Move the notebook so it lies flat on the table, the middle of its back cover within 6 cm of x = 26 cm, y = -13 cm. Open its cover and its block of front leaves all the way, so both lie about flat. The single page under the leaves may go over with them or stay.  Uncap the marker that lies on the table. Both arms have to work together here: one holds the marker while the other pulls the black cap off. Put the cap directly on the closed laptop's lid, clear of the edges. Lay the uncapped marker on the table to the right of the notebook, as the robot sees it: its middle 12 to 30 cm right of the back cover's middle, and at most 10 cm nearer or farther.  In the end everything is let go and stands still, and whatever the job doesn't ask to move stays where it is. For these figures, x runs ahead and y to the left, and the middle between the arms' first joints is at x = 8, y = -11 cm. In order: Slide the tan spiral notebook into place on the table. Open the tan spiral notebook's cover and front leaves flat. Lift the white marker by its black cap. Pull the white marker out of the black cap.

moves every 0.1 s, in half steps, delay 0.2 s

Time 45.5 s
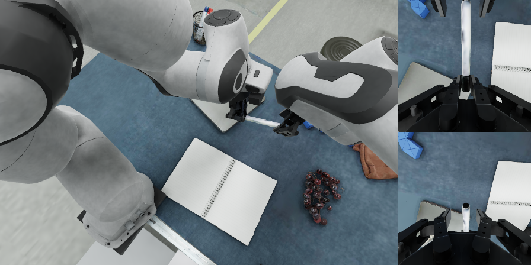C567 R554661325475596512455499411045e551533224 L531669336524596487457499410015e454532284

R498518497502494499460
R498512497502494499463
R499508496502494499465
R499506496502494499474
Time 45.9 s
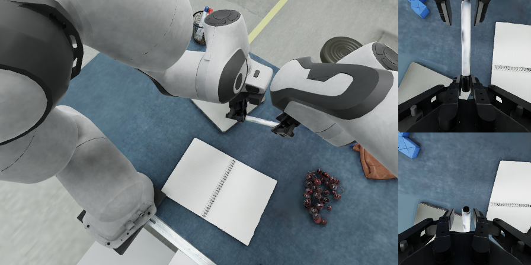C567 R554665325476596512455499411030e551533227 L531669336524596487457499410015e454532284

R500504497502494499482
R504502499503496500487 L499500496
R504502499503498500487 L499500496
R504502499502498499487 L499500496
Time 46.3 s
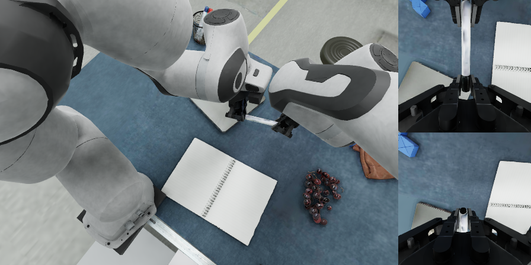C567 R553665325476596511456499410013e551533227 L531669336524596488457499409015e454532284

R504502499 L499500496
L499500496
L499500496
L499500496
